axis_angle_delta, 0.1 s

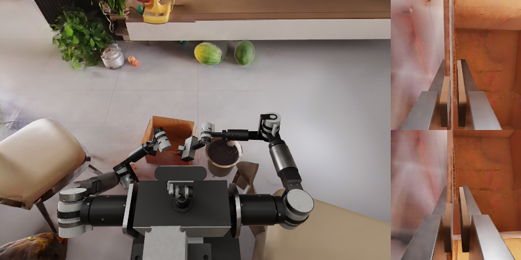R 436 51 247, 17 54 -82, 98 -18 9, 5. L 464 225 249, 13 26 -96, 98 -17 9, 5. Camera -200 -38 1491, 55 -1 -84, -1 -100 1

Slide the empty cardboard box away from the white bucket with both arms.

right position: 1.8 2.6 0.0; rotation: 0.01 0.00 1.00 2.5; gripper: 0.2
left position: 1.0 2.7 0.0; rotation: 0.01 0.01 1.00 2.4; gripper: 0.2
